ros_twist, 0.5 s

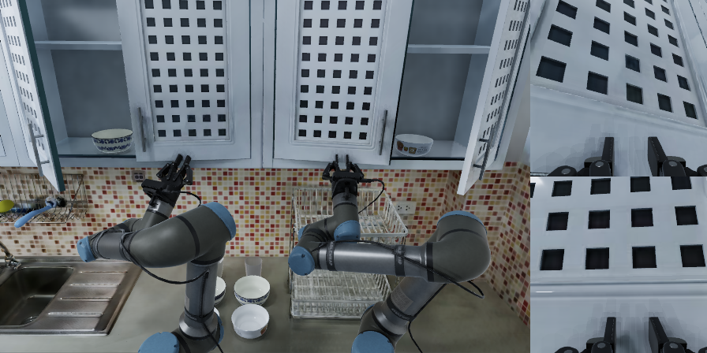R 411 -263 655, 87 -9 48, -11 -99 0, 30. L 418 282 650, 69 -31 66, -41 -91 0, 31. Camera -774 10 1057, 93 -1 -37, -1 -100 0

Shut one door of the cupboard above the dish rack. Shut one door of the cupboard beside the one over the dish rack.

right_twist: {linear: {x: 0.018, y: -0.001, z: 0.001}, angular: {x: 0.00, y: 0.07, z: 0.00}}
right_gripper: {position: 0.031}
left_twist: {linear: {x: 0.013, y: 0.004, z: 0.000}, angular: {x: 0.03, y: 0.04, z: 0.00}}
left_gripper: {position: 0.031}
